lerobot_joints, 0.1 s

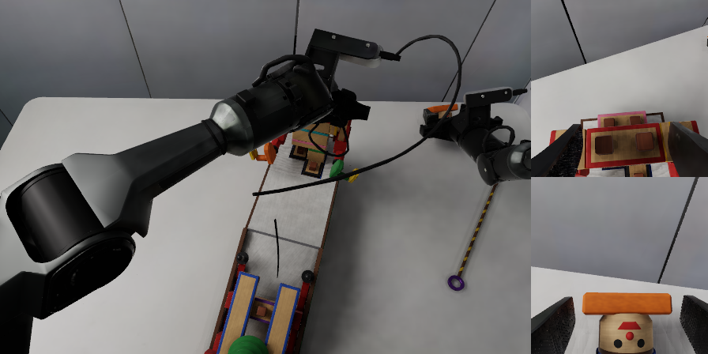R joints -14 140 -79 -28 -39 12, 597 -393 43, 94 6 -34, 10 -99 7, 77. L joints -49 121 -111 31 47 -46, 435 -73 222, 69 -20 -70, -28 -96 0, 63. Camera -35 5 665, 58 1 -81, 1 -100 0
{"right_j1.pos": -14.5, "right_j2.pos": 140.1, "right_j3.pos": -79.3, "right_j4.pos": -28.4, "right_j5.pos": -38.5, "right_j6.pos": 12.0, "right_grip.pos": 82, "left_j1.pos": -49.5, "left_j2.pos": 120.9, "left_j3.pos": -110.8, "left_j4.pos": 30.5, "left_j5.pos": 47.5, "left_j6.pos": -46.1, "left_grip.pos": 67}

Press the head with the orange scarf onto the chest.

{"right_j1.pos": -14.7, "right_j2.pos": 140.2, "right_j3.pos": -79.7, "right_j4.pos": -30.0, "right_j5.pos": -37.6, "right_j6.pos": 12.9, "right_grip.pos": 83, "left_j1.pos": -49.5, "left_j2.pos": 120.9, "left_j3.pos": -110.8, "left_j4.pos": 30.5, "left_j5.pos": 47.5, "left_j6.pos": -46.0, "left_grip.pos": 67}
